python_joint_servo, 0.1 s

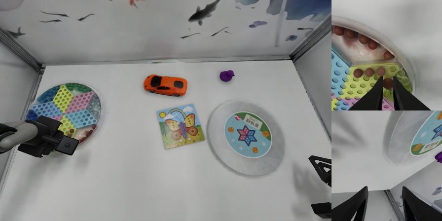R joints -38 91 -72 -95 -61 0 10, 377 -460 86, 69 7 -72, 39 80 46, 44. L joints -41 60 -51 -90 -23 -2 -68, 454 328 54, 1 0 -100, -95 32 -1, 12. Camera 350 -4 551, 39 -2 -92, -1 -100 1
right.servo_j([-0.661, 1.595, -1.257, -1.658, -1.063, -0.008, 0.179])
right.gripper.move(0.044)
left.servo_j([-0.722, 1.042, -0.884, -1.569, -0.408, -0.041, -1.178])
left.gripper.move(0.012)

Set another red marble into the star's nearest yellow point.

right.gripper.move(0.045)
left.servo_j([-0.720, 1.052, -0.885, -1.566, -0.400, -0.054, -1.182])
left.gripper.move(0.008)
